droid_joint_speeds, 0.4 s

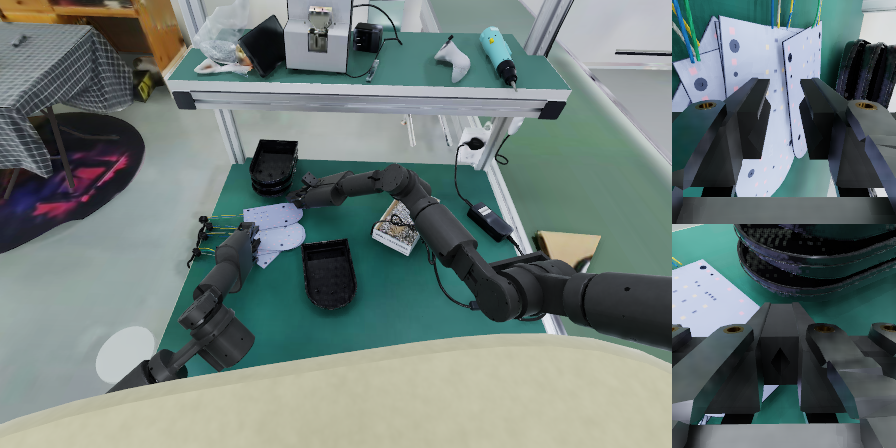R joints -52 103 87 -45 34 46 -59, 731 19 37, 53 60 -60, 76 -65 1, 0. L joints -93 -99 148 -96 45 68 -143, 616 122 34, 81 -12 -57, 56 -6 82, 20. Torso joints 161. Base. Head -8 51. Camera 117 -8 668, 62 -9 -78, -15 -99 0

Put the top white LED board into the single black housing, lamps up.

[0.00, 0.00, 0.00, 0.04, 0.02, -0.03, -0.02, 1.00, 0.00, 0.00, 0.00, 0.00, 0.00, 0.00, 0.00, 0.75, 0.000, 0.000, 0.000, 0.000, 0.00, 0.00]
